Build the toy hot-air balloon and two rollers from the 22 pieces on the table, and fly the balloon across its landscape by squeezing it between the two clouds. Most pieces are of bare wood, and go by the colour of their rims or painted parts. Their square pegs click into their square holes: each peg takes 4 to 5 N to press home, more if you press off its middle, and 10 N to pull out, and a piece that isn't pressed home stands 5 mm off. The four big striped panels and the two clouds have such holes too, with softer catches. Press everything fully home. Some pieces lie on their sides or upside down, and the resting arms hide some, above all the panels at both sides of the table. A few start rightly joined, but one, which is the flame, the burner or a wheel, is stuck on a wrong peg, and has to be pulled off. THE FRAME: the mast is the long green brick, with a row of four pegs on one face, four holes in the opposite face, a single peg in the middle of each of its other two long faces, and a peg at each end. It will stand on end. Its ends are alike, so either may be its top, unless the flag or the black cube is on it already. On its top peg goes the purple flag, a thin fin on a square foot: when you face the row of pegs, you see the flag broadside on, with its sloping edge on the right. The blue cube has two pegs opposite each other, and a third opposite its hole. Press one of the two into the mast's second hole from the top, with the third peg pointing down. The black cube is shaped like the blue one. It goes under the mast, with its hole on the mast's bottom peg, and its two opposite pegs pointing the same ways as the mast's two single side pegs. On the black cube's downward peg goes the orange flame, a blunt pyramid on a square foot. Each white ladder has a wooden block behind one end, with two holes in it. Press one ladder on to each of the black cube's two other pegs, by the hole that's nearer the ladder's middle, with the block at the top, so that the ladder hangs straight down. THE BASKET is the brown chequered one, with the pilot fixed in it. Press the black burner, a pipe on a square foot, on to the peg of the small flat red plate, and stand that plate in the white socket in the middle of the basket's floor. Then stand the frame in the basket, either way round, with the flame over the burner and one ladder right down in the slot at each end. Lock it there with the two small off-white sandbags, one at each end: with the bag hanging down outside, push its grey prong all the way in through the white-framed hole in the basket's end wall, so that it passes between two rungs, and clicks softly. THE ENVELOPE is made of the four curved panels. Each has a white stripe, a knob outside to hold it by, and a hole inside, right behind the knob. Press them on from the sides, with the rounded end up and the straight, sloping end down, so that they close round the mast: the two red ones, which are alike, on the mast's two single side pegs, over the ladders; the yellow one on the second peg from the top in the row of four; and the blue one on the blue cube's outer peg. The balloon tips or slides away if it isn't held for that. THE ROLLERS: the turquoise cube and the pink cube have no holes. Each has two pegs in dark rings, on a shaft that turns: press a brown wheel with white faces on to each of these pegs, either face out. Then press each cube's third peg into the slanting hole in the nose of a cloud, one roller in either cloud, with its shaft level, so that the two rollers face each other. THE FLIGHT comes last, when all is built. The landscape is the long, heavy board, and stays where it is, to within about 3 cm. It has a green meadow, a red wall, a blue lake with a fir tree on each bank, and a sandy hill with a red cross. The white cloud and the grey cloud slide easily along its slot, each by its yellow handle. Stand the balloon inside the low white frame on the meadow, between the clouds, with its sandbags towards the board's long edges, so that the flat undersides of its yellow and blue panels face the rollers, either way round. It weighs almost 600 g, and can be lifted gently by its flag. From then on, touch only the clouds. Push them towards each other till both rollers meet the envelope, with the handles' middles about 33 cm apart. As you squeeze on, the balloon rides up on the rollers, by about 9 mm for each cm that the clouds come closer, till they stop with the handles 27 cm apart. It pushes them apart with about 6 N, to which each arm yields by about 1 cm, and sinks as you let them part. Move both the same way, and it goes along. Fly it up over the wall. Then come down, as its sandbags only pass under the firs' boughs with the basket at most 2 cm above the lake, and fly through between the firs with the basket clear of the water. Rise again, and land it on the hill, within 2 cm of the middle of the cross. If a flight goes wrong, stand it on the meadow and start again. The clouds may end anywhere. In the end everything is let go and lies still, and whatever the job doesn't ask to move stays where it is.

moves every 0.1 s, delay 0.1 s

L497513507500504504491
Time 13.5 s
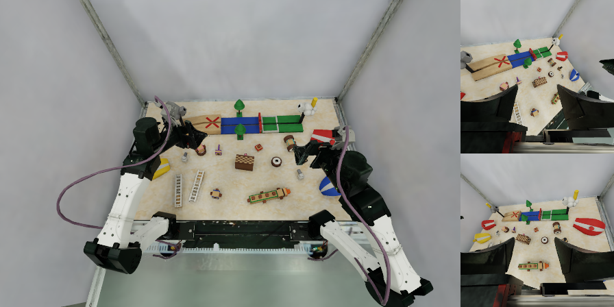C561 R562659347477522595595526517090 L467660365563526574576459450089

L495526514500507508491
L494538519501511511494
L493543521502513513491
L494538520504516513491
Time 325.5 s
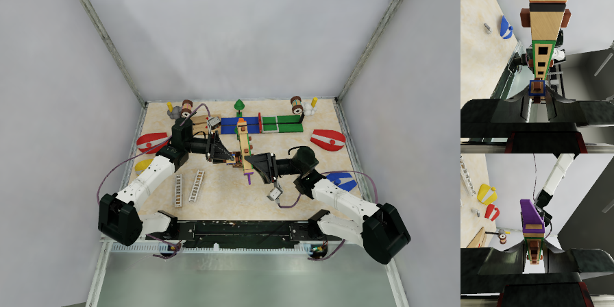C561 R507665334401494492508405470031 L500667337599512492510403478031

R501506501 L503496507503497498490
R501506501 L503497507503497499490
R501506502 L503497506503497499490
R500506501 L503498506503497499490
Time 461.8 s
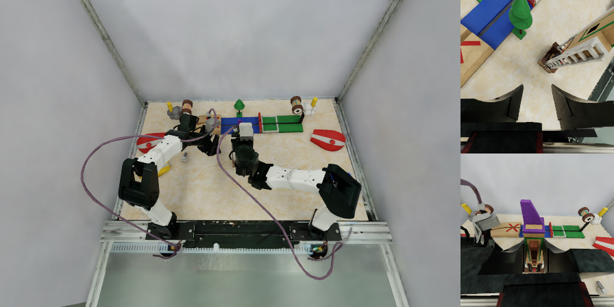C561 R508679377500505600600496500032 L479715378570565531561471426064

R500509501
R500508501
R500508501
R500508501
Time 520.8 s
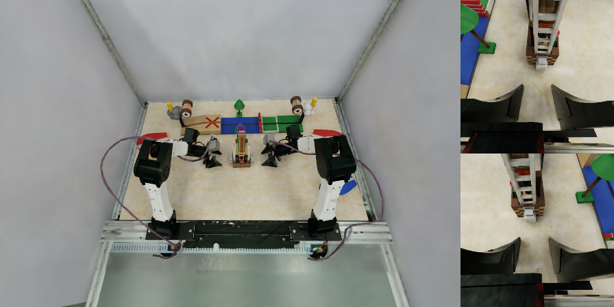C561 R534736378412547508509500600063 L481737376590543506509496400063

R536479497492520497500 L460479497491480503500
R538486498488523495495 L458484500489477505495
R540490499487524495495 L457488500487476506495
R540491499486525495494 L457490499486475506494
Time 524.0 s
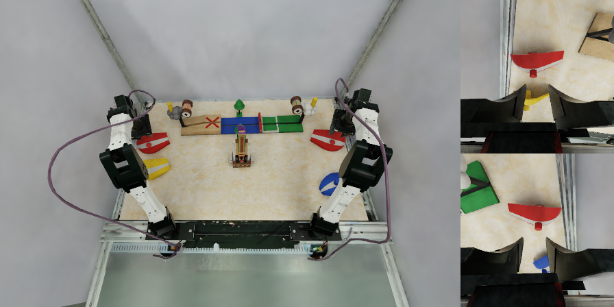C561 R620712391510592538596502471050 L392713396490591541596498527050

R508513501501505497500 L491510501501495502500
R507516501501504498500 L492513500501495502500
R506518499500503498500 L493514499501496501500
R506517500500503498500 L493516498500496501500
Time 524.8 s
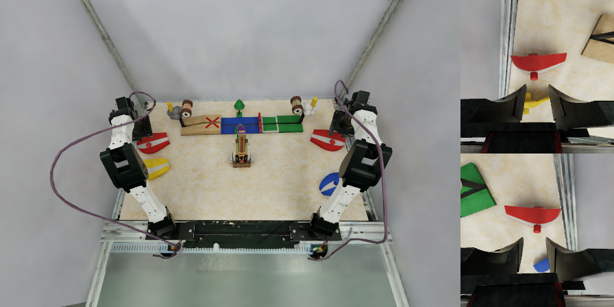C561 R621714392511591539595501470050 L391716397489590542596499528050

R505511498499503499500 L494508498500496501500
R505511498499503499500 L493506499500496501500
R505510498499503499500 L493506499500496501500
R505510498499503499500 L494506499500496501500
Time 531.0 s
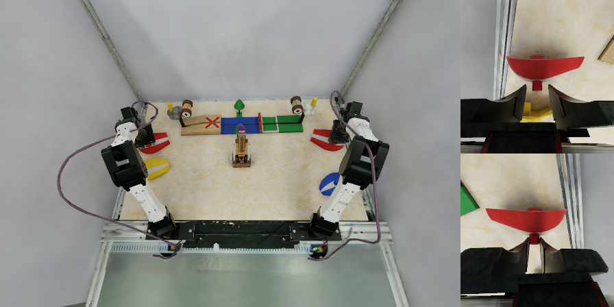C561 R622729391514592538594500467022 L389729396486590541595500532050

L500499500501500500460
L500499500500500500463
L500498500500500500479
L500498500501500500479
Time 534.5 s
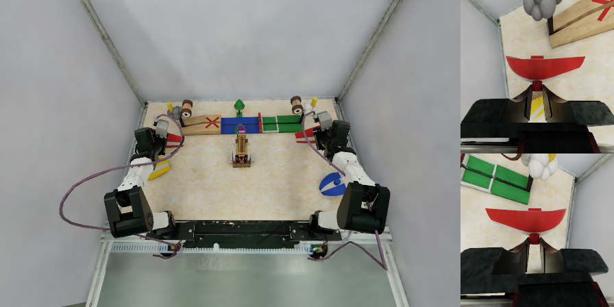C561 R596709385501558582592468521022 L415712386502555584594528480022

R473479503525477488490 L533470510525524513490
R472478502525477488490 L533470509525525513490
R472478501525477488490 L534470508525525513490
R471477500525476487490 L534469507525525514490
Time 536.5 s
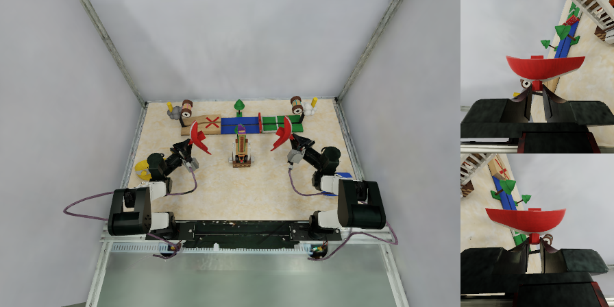C561 R558696379429502571525407528022 L454699379574500568529590468022

R469490481522477487490 L536484490522524512490
R470490482522477488490 L536483491522524512490
R470490485522477488490 L536483494523524512490
R471490487523477488490 L536482496524524512490
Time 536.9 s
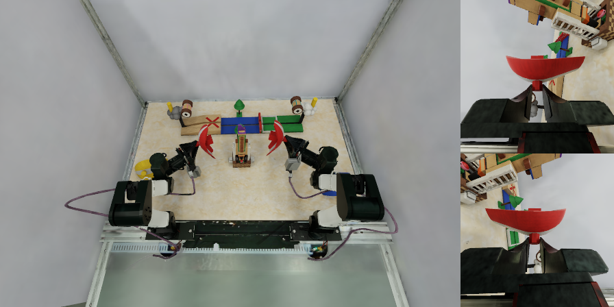C561 R550695376417501555511402517022 L462698375586499552515597478022

R470490488521480490490 L536485498521521510490
R471495490516484492490 L535488499517517509490
R476500491511488494490 L530491500513513506490
R481502493506492496490 L525494502509509504490
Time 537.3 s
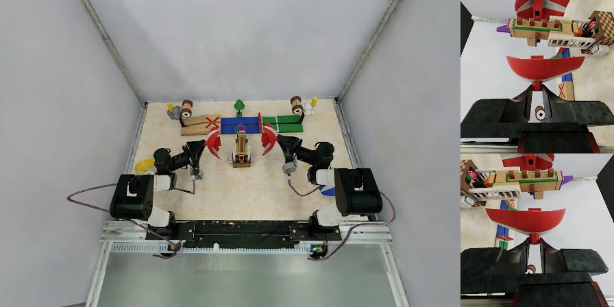C561 R541692374409500541501400500022 L471695373593498537504600494022

R486503495504496497490 L521497504505505503490
R487504496502498498490 L519497505503504502490
R488504497 L517494506503502501490
R491503499 L515494508
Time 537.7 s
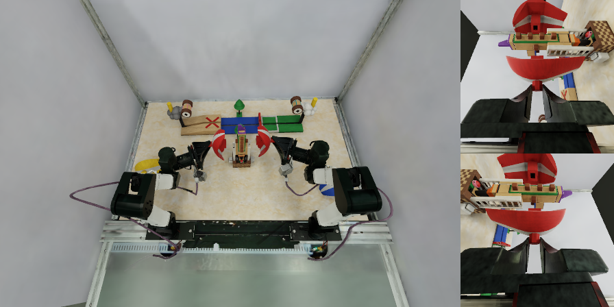C561 R536692372407500536499400497022 L476696372595499532503600496022

R493503501 L514495509
R493503502 L515495509
R495502502 L512495510
R498502502 L509496510
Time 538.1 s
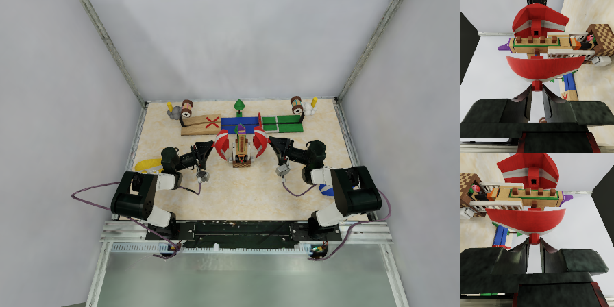C561 R533693372407500536498400497022 L479695372595499532503600496022

R501502501 L506496509
R502502501 L506496509
R501502501 L506495508
R501502500 L506495508
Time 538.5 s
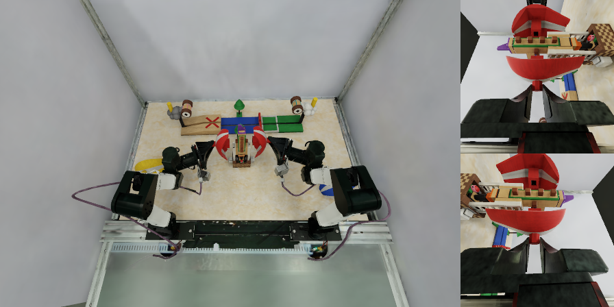C561 R533693373407501537498400497022 L479696372595499532502600496022

R501502500 L506495508
L506495508
R501502500 L506495508
R501502500 L505496506
R501502500 L504500503
R501502500 L502502501
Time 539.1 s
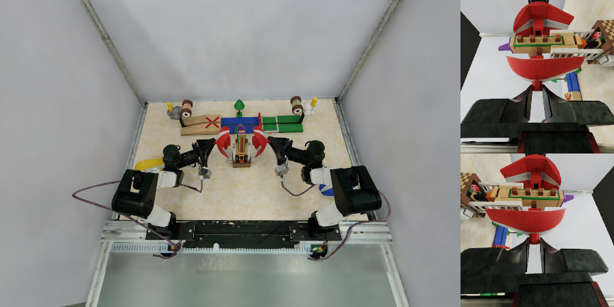C561 R533693373407501537498400497022 L480694374595498532502600498022

L501502500
hold
hold
hold
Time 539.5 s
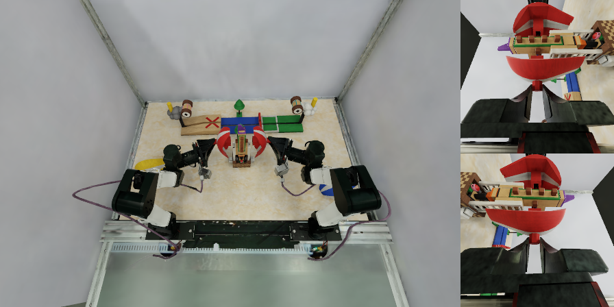C561 R534693373407501537498400497022 L480694374595499532502600498022

R498500500499500500490 L502502500
R496500500499499501490 L504502500499499500490
R495500500 L505502500
R494500500 L505501500
R494497500 L503501501
R494495500 L503501501
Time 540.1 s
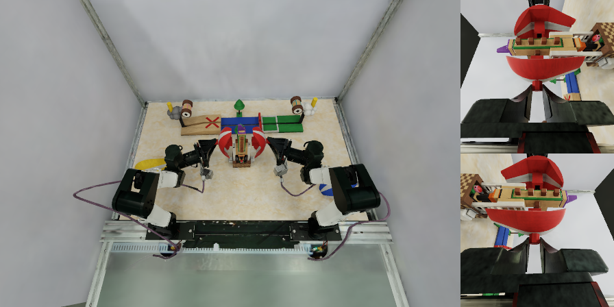C561 R533694373407501537498400498022 L482695374595499532502600498022

R494495500 L503501501
R495495500 L504500501
R495495501 L503500501
R495494501 L503499501
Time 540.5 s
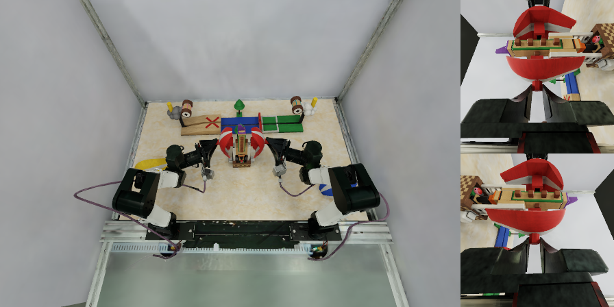C561 R531694373407502537498400498022 L483695374595499532502600497022

R494494501 L503499501
R494494501 L504499501
R495494501 L504499501
R495493501 L503499501
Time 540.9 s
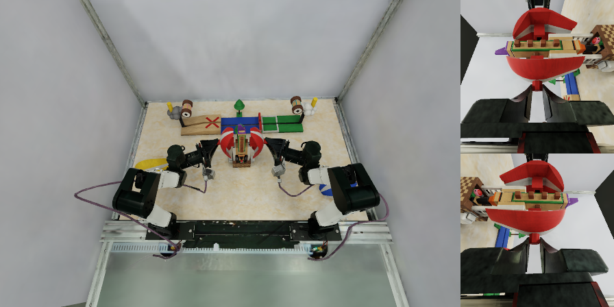C561 R530695373407502536498400499022 L484695374595499532502600497022

R496493501 L502499501
R497493501 L501498501
R497493501 L501498501
R497493501 L501498501
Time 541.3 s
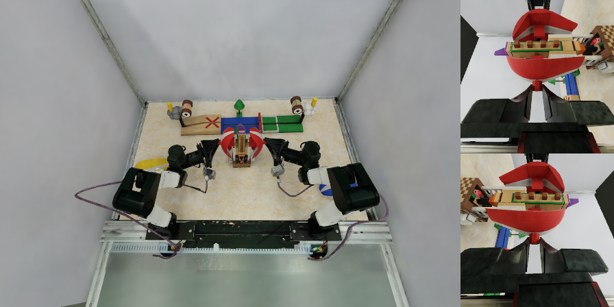C561 R530695373407502537498400499022 L484695374595500533502600497022

R497493501 L501498501
R498493501
R498492501
R498493501
R498495500
R498495500
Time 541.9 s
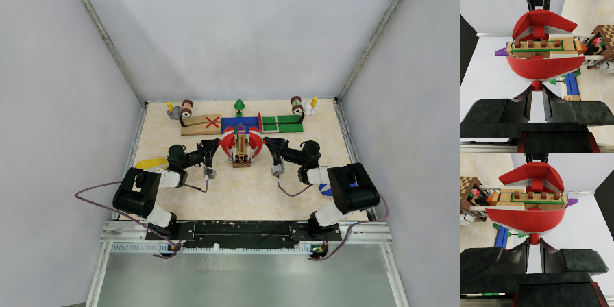C561 R530694373407501537498400498022 L484695374595499533502600497022

R498495500
R498495500
R498495500
R498495500
R499495500
R500496500
R500498500
hold
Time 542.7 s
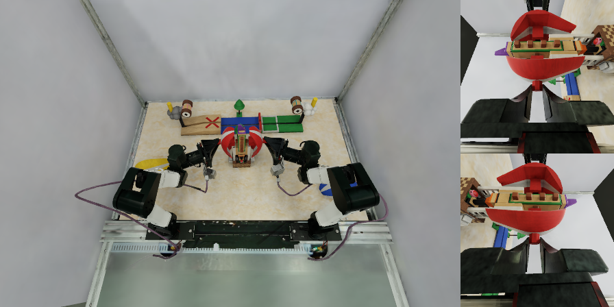C561 R529693373407501536498400498022 L484695374595499533502600497022

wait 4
R499499500 L501500500
hold
R499500500 L501500500
R499500500
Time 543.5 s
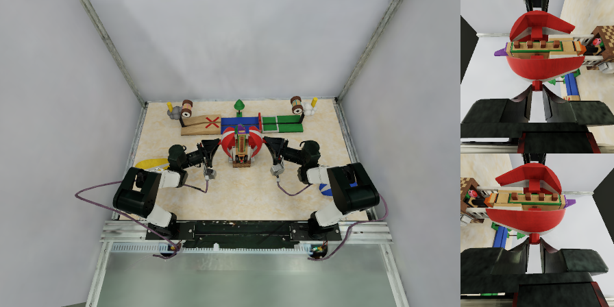C561 R529693373407500536499400497022 L485695374595500532502600497022

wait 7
R499500500
hold
R499500500
hold
hold
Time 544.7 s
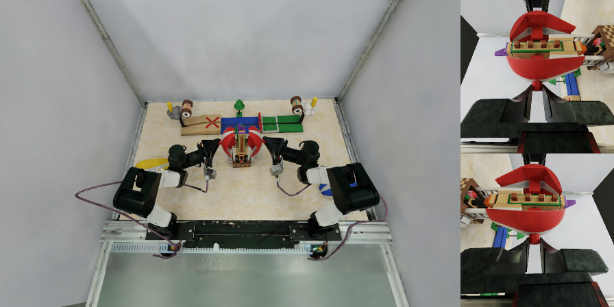C561 R528693373407500536499400497022 L485695374595499533502600497022

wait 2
R499501499 L501499500
R498501499
R498501499
R498501500 L501500500
hold
R498501500
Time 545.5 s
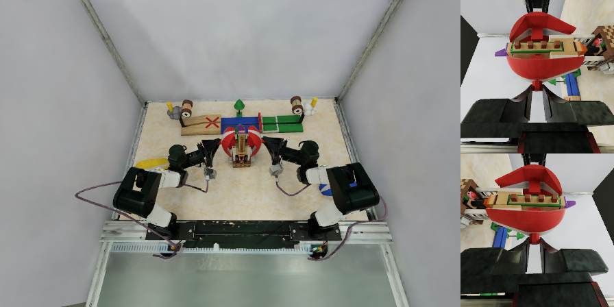C561 R528693373407500536499400497022 L485695374595499532502600497022

hold
hold
hold
hold
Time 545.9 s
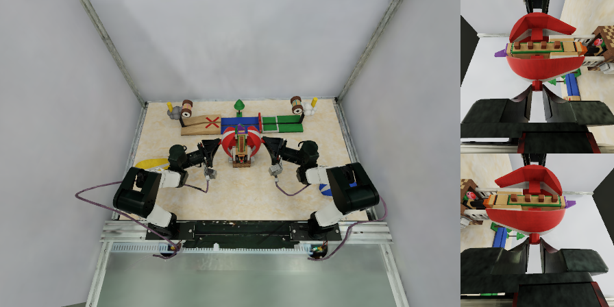C561 R528693373407500536499400497022 L485695374595499533502600497022

L501500500
L502500500
L502500500
L502500500
L502501500
L502501500
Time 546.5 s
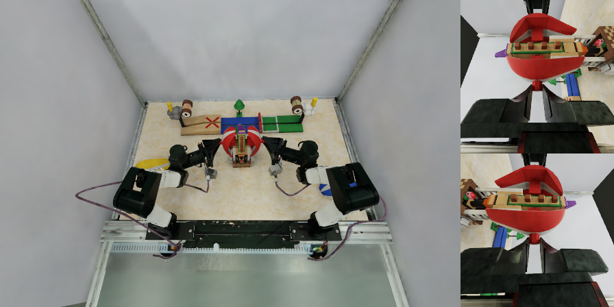C561 R528693373407500537499400497022 L486695374594499533502600498022

hold
hold
hold
hold
hold
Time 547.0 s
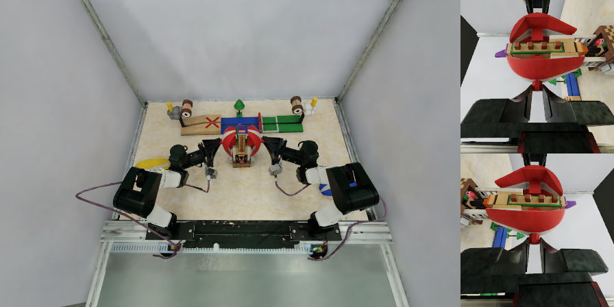C561 R528693373407500537499400497022 L486695374594499533502600498022

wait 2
R497500498 L503500499
R494500497500498500490 L506500497500502500490
R490500494500496500490 L510500494500504500490
R486499490500493500490 L514499491500506500490
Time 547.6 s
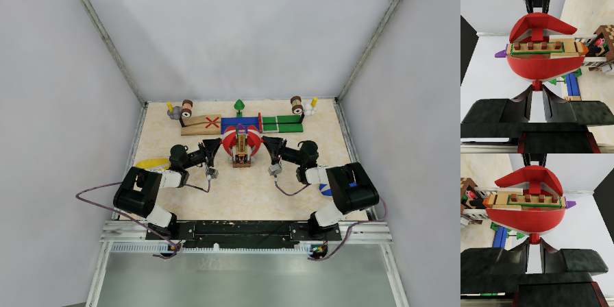C561 R528693374407500538499400497022 L486695375594499534502600498022

R480499486500490500490 L519499486500509500490
R475499481500487500490 L525499482500512500490
R470499475500483500490 L530498476501517500490
R468499471500481500490 L533498471501519500490
